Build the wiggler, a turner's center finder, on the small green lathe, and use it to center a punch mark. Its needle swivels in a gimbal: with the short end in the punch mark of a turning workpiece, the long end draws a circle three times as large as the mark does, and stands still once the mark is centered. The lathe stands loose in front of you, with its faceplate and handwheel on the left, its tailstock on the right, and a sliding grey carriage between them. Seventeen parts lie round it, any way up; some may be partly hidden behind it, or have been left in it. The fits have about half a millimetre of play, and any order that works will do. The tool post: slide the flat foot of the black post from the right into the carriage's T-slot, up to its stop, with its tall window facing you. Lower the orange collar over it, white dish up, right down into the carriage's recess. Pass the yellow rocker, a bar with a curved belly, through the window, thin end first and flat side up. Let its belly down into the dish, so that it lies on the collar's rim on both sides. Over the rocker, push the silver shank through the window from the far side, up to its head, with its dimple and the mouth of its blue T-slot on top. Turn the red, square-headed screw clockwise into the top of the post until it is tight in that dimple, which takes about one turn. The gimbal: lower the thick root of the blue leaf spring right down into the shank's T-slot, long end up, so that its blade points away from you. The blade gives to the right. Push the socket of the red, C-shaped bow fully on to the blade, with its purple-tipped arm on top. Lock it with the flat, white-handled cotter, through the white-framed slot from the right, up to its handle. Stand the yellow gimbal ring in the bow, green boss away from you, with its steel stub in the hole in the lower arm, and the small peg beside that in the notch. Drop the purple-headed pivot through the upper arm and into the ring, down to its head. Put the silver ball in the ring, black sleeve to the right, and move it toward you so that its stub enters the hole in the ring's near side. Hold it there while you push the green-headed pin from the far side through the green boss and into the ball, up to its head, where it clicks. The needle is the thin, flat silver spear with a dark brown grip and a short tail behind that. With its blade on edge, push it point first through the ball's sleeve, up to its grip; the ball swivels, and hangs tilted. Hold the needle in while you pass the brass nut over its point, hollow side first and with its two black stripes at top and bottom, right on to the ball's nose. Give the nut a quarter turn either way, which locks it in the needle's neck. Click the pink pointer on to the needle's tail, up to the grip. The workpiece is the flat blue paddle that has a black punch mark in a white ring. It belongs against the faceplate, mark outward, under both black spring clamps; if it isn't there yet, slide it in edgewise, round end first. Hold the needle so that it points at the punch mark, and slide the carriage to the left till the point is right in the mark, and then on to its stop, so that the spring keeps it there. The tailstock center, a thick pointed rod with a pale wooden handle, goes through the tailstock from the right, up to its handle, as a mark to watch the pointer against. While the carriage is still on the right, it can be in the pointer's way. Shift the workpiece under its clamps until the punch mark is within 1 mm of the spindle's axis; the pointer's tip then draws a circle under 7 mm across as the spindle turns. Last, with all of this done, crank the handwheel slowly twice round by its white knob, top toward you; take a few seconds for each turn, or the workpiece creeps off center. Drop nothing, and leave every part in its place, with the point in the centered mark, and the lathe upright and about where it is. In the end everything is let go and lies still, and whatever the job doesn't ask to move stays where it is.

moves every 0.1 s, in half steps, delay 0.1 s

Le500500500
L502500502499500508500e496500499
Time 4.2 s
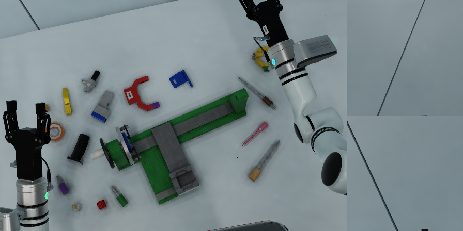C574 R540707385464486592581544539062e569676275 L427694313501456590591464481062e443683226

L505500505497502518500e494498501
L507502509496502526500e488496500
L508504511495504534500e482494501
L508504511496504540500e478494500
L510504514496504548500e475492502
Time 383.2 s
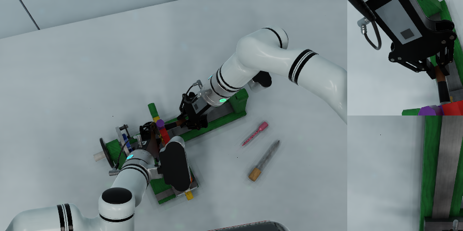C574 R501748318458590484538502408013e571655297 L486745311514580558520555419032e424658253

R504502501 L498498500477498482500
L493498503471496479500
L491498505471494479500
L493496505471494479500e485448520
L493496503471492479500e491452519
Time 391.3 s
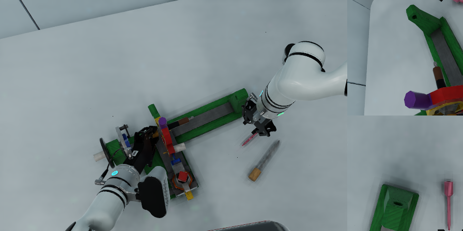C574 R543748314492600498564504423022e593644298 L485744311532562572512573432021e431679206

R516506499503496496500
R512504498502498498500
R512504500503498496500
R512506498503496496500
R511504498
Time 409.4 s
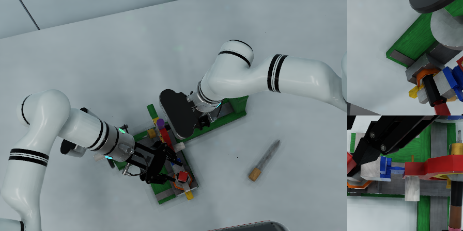C574 R506750320484599499457493590013e564645302 L498733286567572480538490592029e435668251

L520516489484492497500
L522514491490494498500
L513508496494496499500e498498502
L509508495e496496501
L506508499
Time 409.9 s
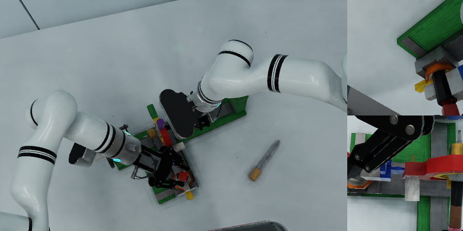C574 R506750320484599499457493590013e564645302 L502736284569569477533498594029e438668252

L507508497
L509508495
L509510493
L509510493
L505506495
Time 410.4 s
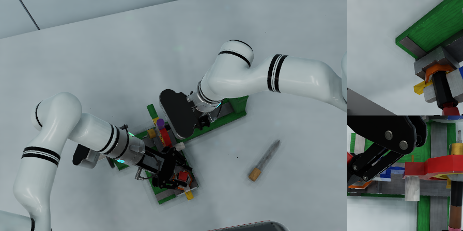C574 R506750320484599499457493590013e564644302 L504738283569569478533498594029e438669252

L503504496
L500502498
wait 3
R500496498503500494490 L497502495500500500493
R500492498506502491490 L493502495500500500493
R493490495504500490490 L489502494
R489494490503500492490 L487500494
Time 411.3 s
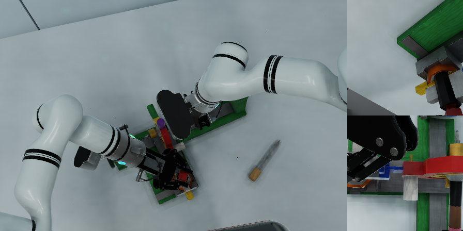C574 R507749320489599502458493591013e562643302 L503738283569569478533497594023e438669251

R487496490503502492490 L485500494
R489496490 L487502494
R489494492503500494490 L489502494
R493494493504502490490 L489500494
R489492490504500490490 L487500494e484492499
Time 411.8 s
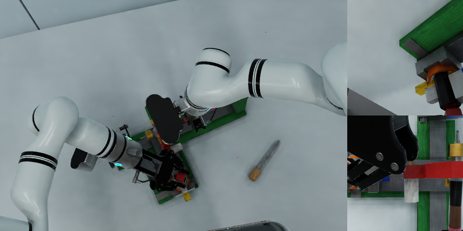C574 R505748319495600505460494591013e556642302 L502738282569569478533497594023e437669250

R489492490504502490490 L487502494e484492501
R491494492503500492490 L488502496
R489496492503500494490 L489502494
R489496492503500492490 L487502494
R487496490503500492490 L485502494
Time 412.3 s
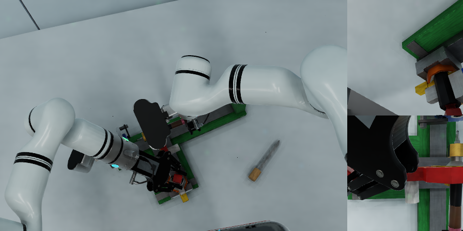C574 R504746318503600508461493592013e549640300 L500738282569569478533497594023e435669250

R489498490 L489502494
R489500492 L487502494
R487500492 L485500494
R487500490 L485500494
R485500490 L485502494
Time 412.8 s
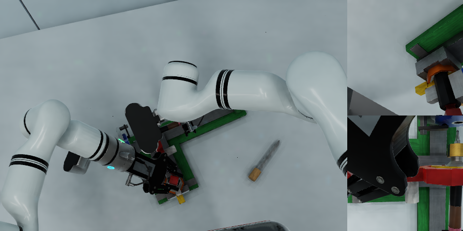C574 R502745317505599509461493592013e545640298 L498738281569569478533497594023e433669249

R485500492 L485502492
R485500492 L485502492
R491502492 L489502494
R495502493 L492500497
R497500495 L492500497
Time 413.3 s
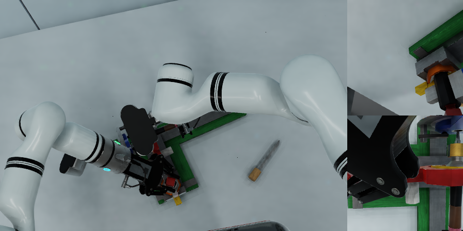C574 R500745317505599509462493592013e543640297 L497738280569569478533497594023e432669248

R497500495 L492502497
R497500495 L494502497
R496500497 L496500497
R496500497
hold
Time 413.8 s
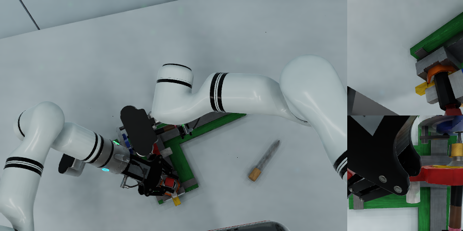C574 R500745316505599509461494592013e543640297 L496738280569569478533498594023e432669248

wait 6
R496502499497498504490 L496500497
R492504501496494510490 L492500497
R492504501499496508490 L492500497
R492502499 L492500497
R492500497 L494500497
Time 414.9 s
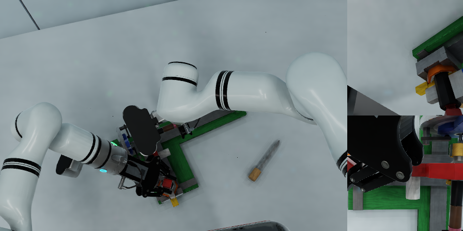C574 R499746316502600508459493591013e545641298 L495738279569569478533498594023e431669248

R492500497
R492500497
R492500499
R492500499
R492500497
R494500497
R494500497
R494500497
R494500497
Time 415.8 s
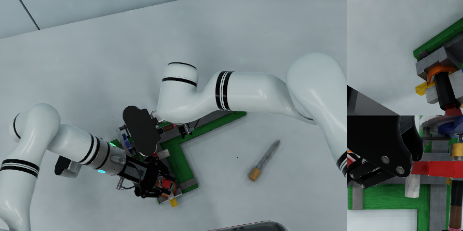C574 R499746316502600508459493591013e545641298 L494738279569569478533498594023e431669247

R494500497498500502517
R492500499498500502517
R494500499500500502513
R507500505
R507500505
R507500507
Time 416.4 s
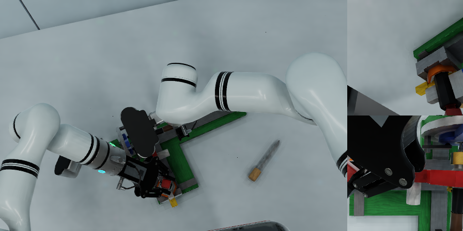C574 R497746315500600507459493591028e545641298 L494738279569569478533498594023e431669247

R506500503
hold
hold
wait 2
L496500499
L490500496
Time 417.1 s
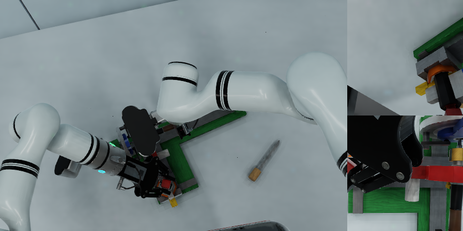C574 R498746316500600508459493591028e545641298 L494738279569569478533498594023e431669247

L492500497
L492500497
L490500496
L490500496
L490500496
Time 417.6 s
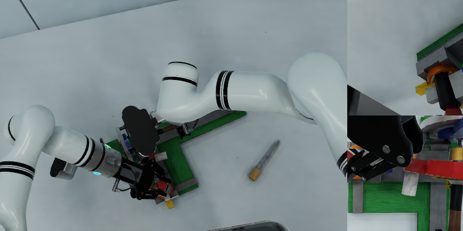C574 R498746316500600508459493591028e545641298 L492738278569569478533498594023e430669246

L490500496
L490502496
L500500500
hold
hold
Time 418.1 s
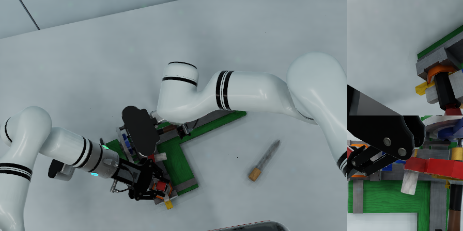C574 R498746316500600508459493591028e546640299 L491738278569569478533497594024e429669246

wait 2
R500474498
R499446496
R503452492500518502500
R514474490502534502500
R521494485500534500500
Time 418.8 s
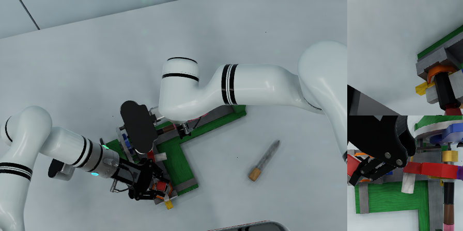C574 R499738314501600507469493595028e548636301 L491738278569569478533497594024e429668246

R523502485500534500500
R523506485500536500500
R523506485500536500500
R523506485500536500500
R521506483500536500500
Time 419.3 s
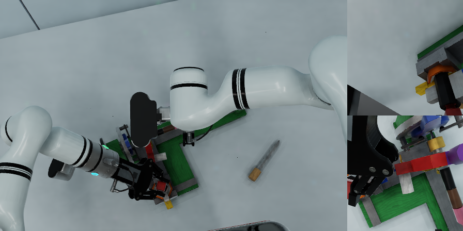C574 R505739310503600507507493600028e552636302 L491738278569569478533497594024e429668246

R521506483500536502500
R521506483500534502500
R523506485500536500500 L500500500500500500510
R523506485500536500500 L500500500500500500510
R523506485500536502500 L500500500500500500506
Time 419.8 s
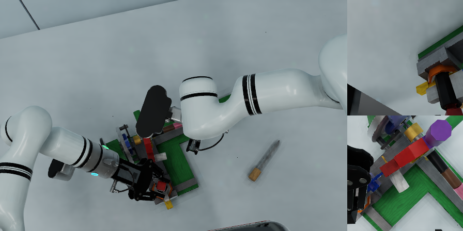C574 R510741306504600506538493592028e555637303 L491738277569569477533498594029e429668246

R523506483500536502500 L501500504
R523506483500536500500 L484482512
R521506483498534500500 L465462517
R521506485498534500500 L478458523516508499500
R521506485500538502500 L504462527529516499500
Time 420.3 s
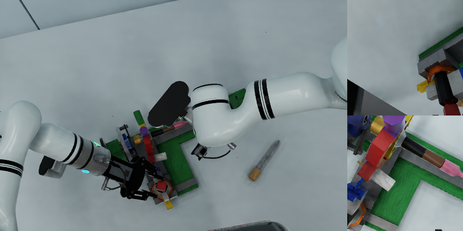C574 R517742301506600504570494571028e560639303 L486733279568570478536494593032e427666246

R521506483500536502500 L522468526533518497500
R521506483500536500500 L526474524533518499500
R521506485500536500500 L527478523533518499500
R519506483500536502500e527520496 L529478523533520499500
R521504483500536502500e529520495 L529478521531520499500e491492503
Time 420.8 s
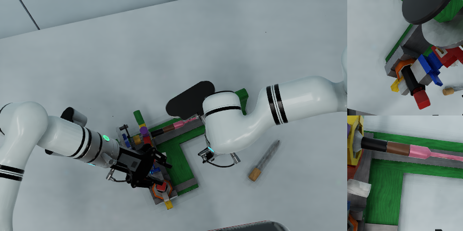C574 R522744297505600502590494542028e565642303 L492726285566575488551469580032e425666245

R523506481498536502500 L533478521533520497500e491492503
R521506483500536502500 L528478525533518497500
R521506485500538500500 L529484523531518499500
R519506483498536502500 L529488523533520499500
R519506485500536502500 L535488522533520499500
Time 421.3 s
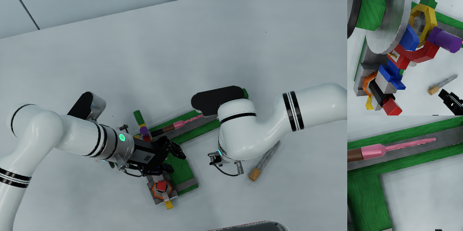C574 R527745293505600500599495512028e571645302 L499722290565576497563450560032e424666245

R521506485500538502500 L535492520531518499500
R521504483500536502500 L533496520531520497500
R521504483500536500500 L533500520531520497500
R521506483500536500500 L533502520531518497500
R519506485500538502500 L535506520531518497500
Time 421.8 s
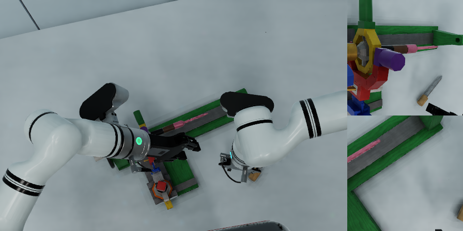C574 R533747289504600499597496477028e578649300 L506722295565576507571436530032e426668244

R521506483500538502500 L533510521531518497500e503506494
R521506483500536502500 L535512520531520497500e505506495
R521506483498536502500 L529514521531518499500
R521506485498538502500 L531516521531518499500
R521506485500538500500 L535518520531518497500
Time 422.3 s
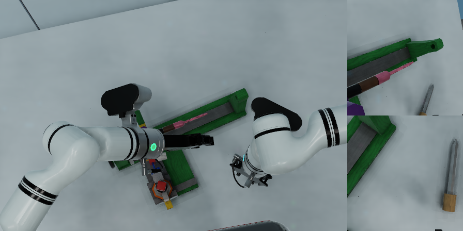C574 R538748285502600497583497444028e585652296 L513726301568572516573432496032e429670243

R512502490500520500500 L531516519527516496500
R503500496 L528514515521512497500
L524508512519510497500
L517504505511506498500e498498502
R496500501 L513502506507504497500e495494505
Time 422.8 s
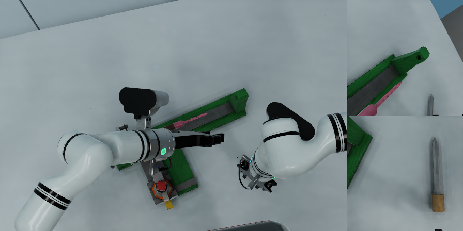C574 R541749283502600497575496435028e589654294 L519730304571567522571435472032e432673241

R496500501 L508502511510506500500
L511502510510504500500
L513502506511506498500
L513504506511506498500
L513504506509504497500
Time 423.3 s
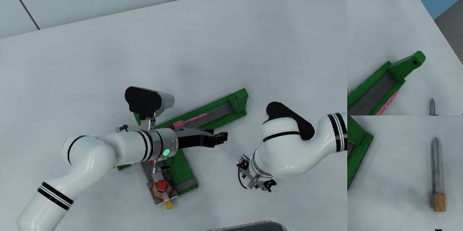C574 R540749284502600497576497435028e589654294 L521731306572565524569438463032e432673241

L514500504505504497500e497494508
L510496502e495492507
L501494504
L501496504
L501496504
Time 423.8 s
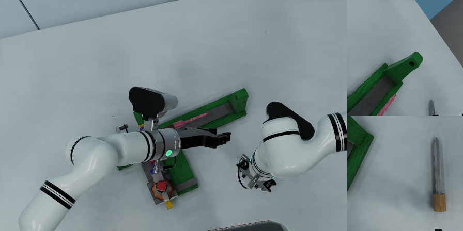C574 R540749284502600497575497435028e589654294 L523732306573564524567438460032e432673242

L501496504
L502496502
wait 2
R509522508
R518544517
R518534511
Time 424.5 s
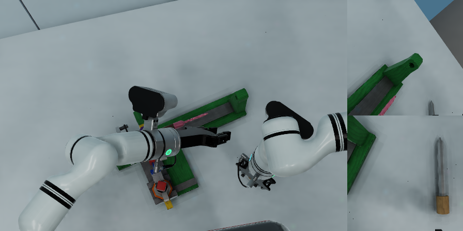C574 R542753286502600497576497435028e590655294 L523732307573564524567438460032e432673242

R513530508500504500500
R511534508
R517534507
R510518504
R506516501
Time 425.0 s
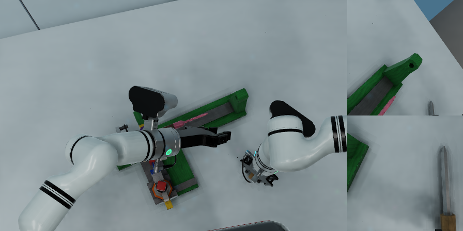C574 R544760288501600498575497434028e591657291 L523732307573564524567438460032e432673242

R504520501
R505520497
R503514496
R503514496
R502514498
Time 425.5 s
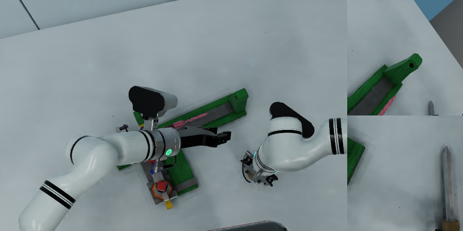C574 R545764288501600498575497434028e591659290 L523732307573564524567438460032e432673242

R503516496
R500512498
R501506496
hold
R502502498500500502472
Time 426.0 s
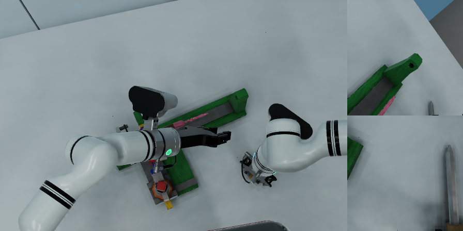C574 R545766288501600498575497434028e591660289 L523732307573564524567438460032e432673242

R502502498500500502472
R506500499500500500483
R504500499500500498483
R502500500500500498483
hold
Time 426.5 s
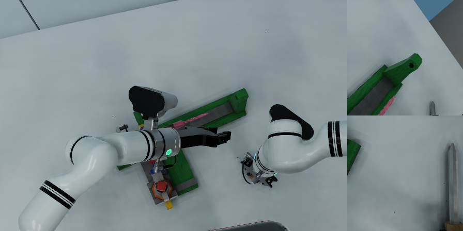C574 R545766288501600497575497434018e591660289 L523732307573564524567438460032e432673242

hold
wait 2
R502472502500496500490
R505446505500494500490
R519454521500480500490
R534474530502468500490
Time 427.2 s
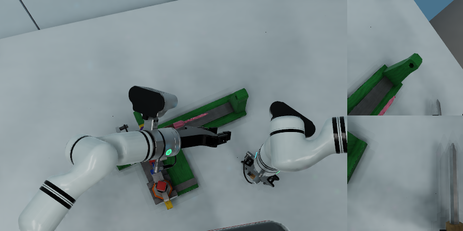C574 R546759288501600496581497441018e593656291 L523732307573564524567438460032e432673242

R537484534502466500490
R536488530500464500490
R533490534502466500490
R535492534502466500490
R535492534502466500490
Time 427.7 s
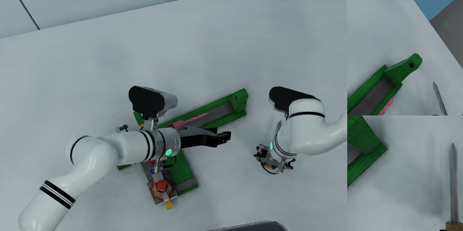C574 R554757295501600497596498473018e598647294 L523732307573564524567438460032e432673242

R535490534502468500490
R533490532502468500490
R533490532502466500490e521484493
R533492532502466500490e519488493
R536494528500468498490
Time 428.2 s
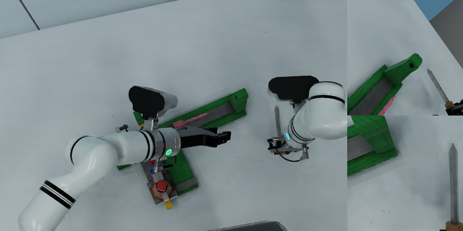C574 R561755302501600498600499504018e602642294 L523732307573564524567438460032e432673242

R532492529500468500490
R525490534502466500490
R527490535502466500490
R523492534500466500490e511492496
R521492534502468500490e509496495
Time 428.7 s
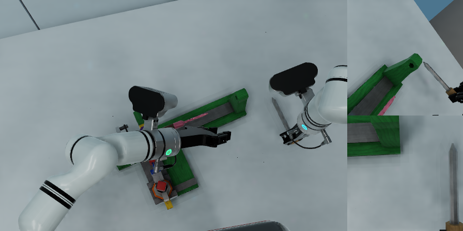C574 R567753309501600498593500538018e605637294 L523732307573564524567438460032e432673242

R520494527500468500490
R518494529500466500490
R516492537502468500490
R513492534502466500490
R511492534502466500490
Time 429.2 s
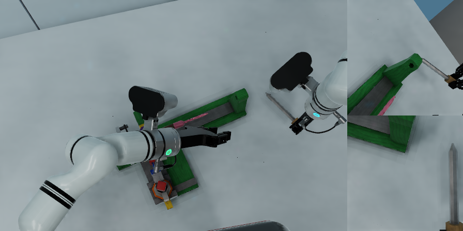C574 R572751317501600499572500569018e605636294 L523732307573564524567438460032e432673242

R507492533500466502490
R506492535500468500490
R502492537502468500490
R497492532502466502490
R497494532500466502490
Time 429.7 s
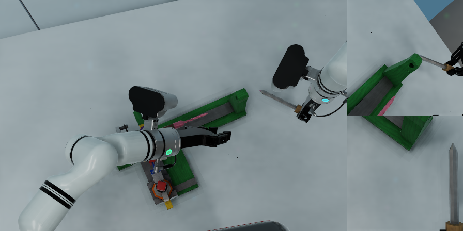C574 R573750325501600500545500590018e603635296 L523732307573564524567438460032e432673242

R495494534500466500490
R491494533500466500490
R489494533500464502490
R491494533500466502490
R491494533500466502490
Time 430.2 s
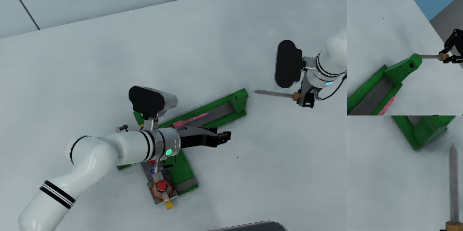C574 R573748333501600500514500599018e599636298 L523732307573564524567438460032e432673242

R489494533500466502490
R489496533500466500490
R489496531500466500490
R487494530500468502490
R491496519500482502490
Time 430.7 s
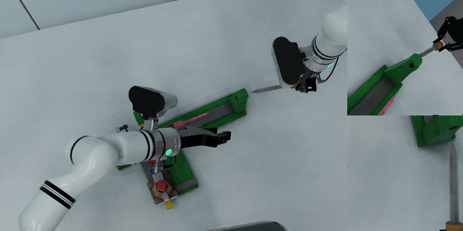C574 R571747342500600500477500597018e592638300 L523732307573564524567438460032e432673242

R492498515500486502490
R494498515500478500490
R493496519500482500490
R492498511500488502490
R487500504
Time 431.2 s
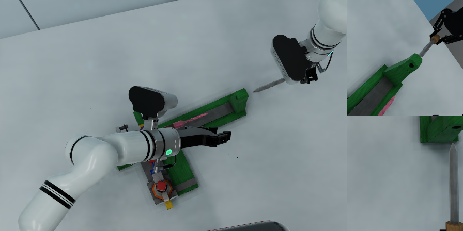C574 R570746347500600500463500593018e588639301 L523732307573564524567438460032e432673242

R484500497500498500490
R482498497500496500490
R485498495
R492500499
hold
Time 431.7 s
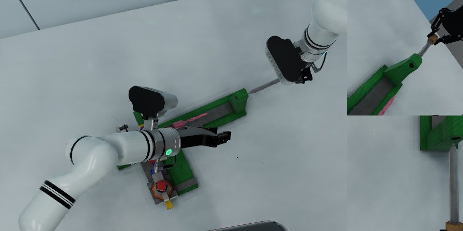C574 R567746346500600500461500592018e587640302 L523732307573564524567438460032e432673242

hold
hold
hold
R498500500496500501490
R496502497492502501490
R492502497494502501490
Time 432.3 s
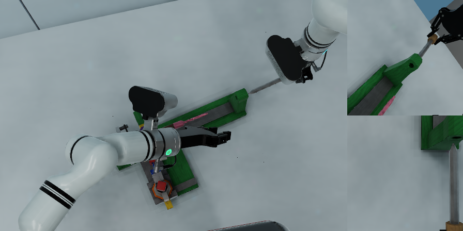C574 R567746346500600498461502592018e585640302 L523732307573564524567438460032e432673242

R492500497
hold
hold
R496500499
R494500499
